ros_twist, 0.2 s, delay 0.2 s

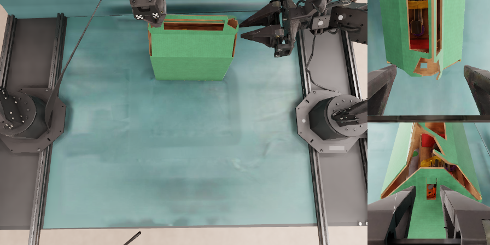R 200 -161 199, -2 97 -26, 100 2 0, 23. L 195 57 279, -1 -17 -98, -100 0 1, 68. Camera -137 12 681, 19 -2 -98, 0 -100 2

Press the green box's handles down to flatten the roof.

right_twist: {linear: {x: 0.000, y: 0.000, z: 0.000}, angular: {x: 0.00, y: 0.00, z: 0.00}}
right_gripper: {position: 0.023}
left_twist: {linear: {x: 0.007, y: 0.003, z: -0.010}, angular: {x: 0.00, y: 0.00, z: 0.00}}
left_gripper: {position: 0.069}
